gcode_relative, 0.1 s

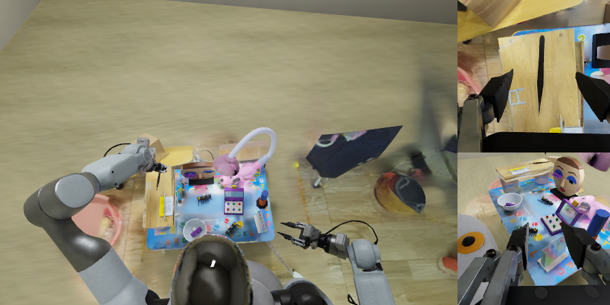R 251 -239 229, 43 82 -37, 89 -46 0, 37. L 564 289 168, 23 1 -97, -8 -100 -3, 70. Camera 42 -32 1288, 47 -2 -88, -7 -100 -1

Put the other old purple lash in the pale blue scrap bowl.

T1 G91 G1 X0.0 Y0.0 Z0.0 A0.0 B0.0 C0.0 S35.7
T2 G91 G1 X-2.4 Y-11.0 Z-4.2 A0.9 B-2.1 C-0.8 S71.3
